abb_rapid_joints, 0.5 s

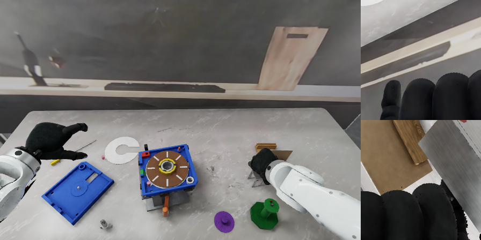R joints -71 -33 41 -96 -82 1 24, 474 -326 57, 0 -21 -98, -98 -17 4, 37, tips -4 -124 188, 9 -168 193, 2 -129 114, 45 -151 89, 21 -128 75. L joints 61 -2 -27 -115 28 25 18, 474 315 225, 38 -36 -85, 92 17 34, 69, tips -52 114 210, -45 193 197, -16 130 115, -2 131 104, 11 127 97. Camera 86 -10 711, 72 0 -70, 1 -100 1
T_ROB_R: MoveAbsJ [-70.6,-32.9,40.6,-96.1,-81.7,0.6,24.1], vmax, fine, tool0;
T_ROB_R: g_MoveTo 36.6;
T_ROB_R: Set_thumb [-3.6,-124.3,187.6];
T_ROB_R: Set_index [9.3,-167.5,192.6];
T_ROB_R: Set_middle [2.0,-129.4,113.8];
T_ROB_R: Set_ring [44.7,-150.8,88.9];
T_ROB_R: Set_little [21.0,-127.6,74.9];
T_ROB_L: MoveAbsJ [60.7,-2.2,-26.8,-115.1,27.6,25.1,18.0], vmax, fine, tool0;
T_ROB_L: g_MoveTo 69.1;
T_ROB_L: Set_thumb [-52.2,114.0,209.8];
T_ROB_L: Set_index [-45.2,192.9,197.5];
T_ROB_L: Set_middle [-16.1,130.4,115.4];
T_ROB_L: Set_ring [-2.1,131.3,104.1];
T_ROB_L: Set_little [11.4,127.2,97.5];

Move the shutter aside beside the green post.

T_ROB_R: MoveAbsJ [-70.8,-21.4,43.6,-105.3,-76.0,-5.7,20.0], vmax, fine, tool0;
T_ROB_R: g_MoveTo 23.1;
T_ROB_R: Set_thumb [-3.9,-124.2,187.7];
T_ROB_L: g_MoveTo 70.5;
T_ROB_L: Set_thumb [-51.9,114.1,209.8];
T_ROB_L: Set_index [-45.0,192.6,197.5];
T_ROB_L: Set_little [11.4,127.2,97.4];
